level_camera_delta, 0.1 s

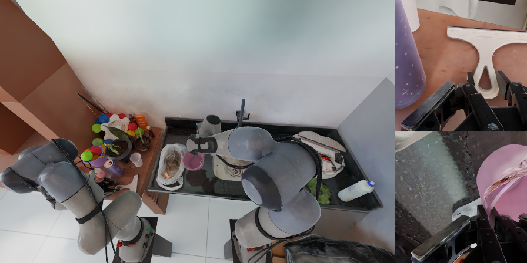R -26 897 572, -24 96 12, -52 -2 -86, 9. L -571 1078 401, 82 52 24, 28 0 -96, 35. Camera 1058, -2 78 63, 100 3 0

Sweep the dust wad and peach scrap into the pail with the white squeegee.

R520528473492508513491 L503498499499500500465
